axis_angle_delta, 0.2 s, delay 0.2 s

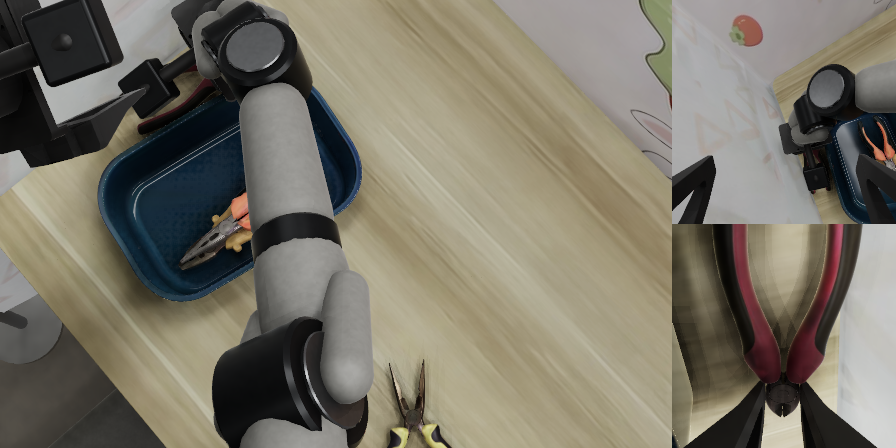R 395 311 30, 8 20 -98, 12 97 20, 22. L 279 255 371, 79 2 -61, -30 -85 -43, 89. Camera 218 -56 1017, 14 16 -98, 75 -66 0

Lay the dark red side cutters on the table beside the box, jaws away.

right position: 0.0 -0.1 -0.4; rotation: -0.68 0.29 0.67 0.7; gripper: 0.0
